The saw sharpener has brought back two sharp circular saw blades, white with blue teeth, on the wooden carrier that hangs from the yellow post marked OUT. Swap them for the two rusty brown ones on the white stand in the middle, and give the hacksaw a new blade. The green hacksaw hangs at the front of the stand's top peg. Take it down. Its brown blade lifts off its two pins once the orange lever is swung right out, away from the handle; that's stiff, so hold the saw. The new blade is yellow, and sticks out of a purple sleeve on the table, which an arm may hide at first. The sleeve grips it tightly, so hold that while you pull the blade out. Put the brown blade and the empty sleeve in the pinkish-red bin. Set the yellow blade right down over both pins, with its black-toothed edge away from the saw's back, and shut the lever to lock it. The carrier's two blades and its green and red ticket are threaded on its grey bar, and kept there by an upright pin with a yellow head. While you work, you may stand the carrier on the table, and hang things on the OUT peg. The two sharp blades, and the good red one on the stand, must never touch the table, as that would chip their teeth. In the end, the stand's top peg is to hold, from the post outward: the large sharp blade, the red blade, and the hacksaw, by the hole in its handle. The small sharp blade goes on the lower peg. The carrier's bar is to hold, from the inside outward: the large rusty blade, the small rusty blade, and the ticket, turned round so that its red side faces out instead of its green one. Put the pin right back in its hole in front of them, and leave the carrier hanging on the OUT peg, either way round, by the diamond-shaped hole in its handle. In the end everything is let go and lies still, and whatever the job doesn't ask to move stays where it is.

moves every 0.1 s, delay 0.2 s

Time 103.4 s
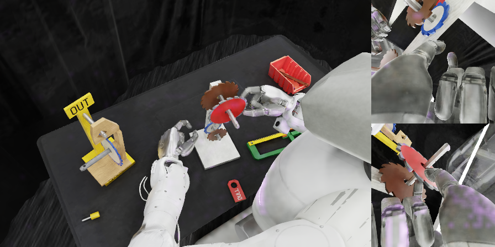C556 R541669379411506454546508411014e671670365 L506709386566536566431494572014e485658271

hold
hold
R500498499
R500495497
R502496491
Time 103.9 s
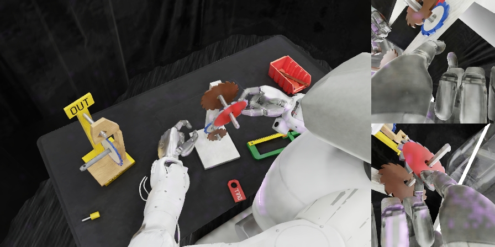C556 R541669379411506455545508411002e671670365 L506709386566536566431494572014e485658271

R505498486
R507500481e509492500
R508501478e510491500
R509500478
R509500478
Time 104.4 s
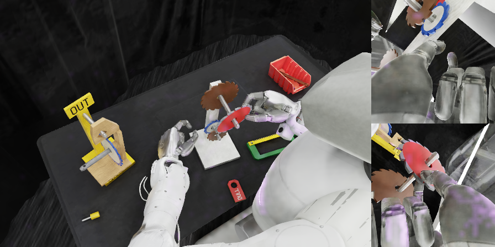C556 R543668371411506455545508411002e674668365 L506709386566536566431494572014e485658271

R509502482
R509503486
R516508497501499503500
R523512507501499505500
R532514518500503502500
